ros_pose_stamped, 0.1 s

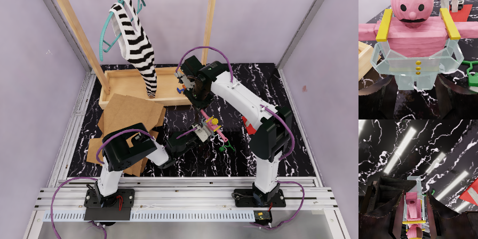R 327 -68 182, 26 12 -96, 61 -79 7, 33. L 282 -106 92, 61 -79 -3, -77 -58 -26, 54. Camera -118 7 853, 51 2 -86, 0 -100 -2
right_pose: {position: {x: 0.3274, y: -0.0677, z: 0.1816}, orientation: {x: -0.935, y: -0.324, z: -0.146, w: 0.015}}
right_gripper: {position: 0.0329}
left_pose: {position: {x: 0.2821, y: -0.1065, z: 0.0921}, orientation: {x: 0.595, y: -0.400, z: 0.660, w: 0.223}}
left_gripper: {position: 0.0544}

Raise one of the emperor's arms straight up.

right_pose: {position: {x: 0.3303, y: -0.0668, z: 0.1830}, orientation: {x: -0.926, y: -0.339, z: -0.165, w: 0.021}}
right_gripper: {position: 0.0321}
left_pose: {position: {x: 0.2821, y: -0.1065, z: 0.0921}, orientation: {x: 0.595, y: -0.400, z: 0.661, w: 0.223}}
left_gripper: {position: 0.0139}
